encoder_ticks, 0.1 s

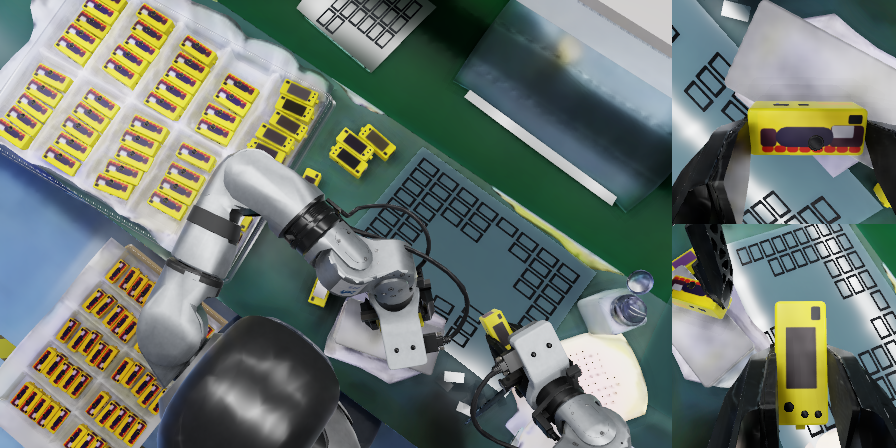R joints -9 -79 -21 -25 45 49 67, 239 -180 170, 29 64 -71, 91 -41 0, 25. L joints -104 31 -79 -21 -38 48 -53, 183 -70 108, -16 -33 -93, -72 69 -12, 60. Camera 117 -8 937, 14 11 -98, 59 -81 0
1945,1154,1805,1768,2561,2604,2813,25,868,2404,1155,1807,1621,2599,1439,60

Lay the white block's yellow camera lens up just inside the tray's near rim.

1945,1154,1805,1768,2561,2604,2813,10,918,2441,1230,1752,1548,2710,1558,45
